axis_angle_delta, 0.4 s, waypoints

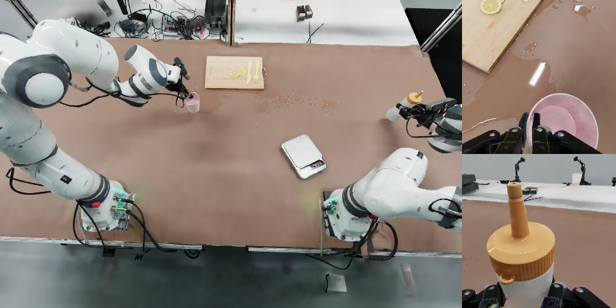R 463 -834 136, 85 30 -44, 34 -94 1, 43. L 479 195 124, 18 -45 -87, -87 -49 8, 7. Camera -231 -16 1026, 41 0 -91, 3 -100 2

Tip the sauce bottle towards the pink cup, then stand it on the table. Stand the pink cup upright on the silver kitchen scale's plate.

right position: -1.1 0.7 0.3; rotation: -0.09 0.90 0.43 1.9; gripper: 0.3
left position: -1.2 0.7 0.8; rotation: 0.14 0.99 0.07 1.5; gripper: 0.0
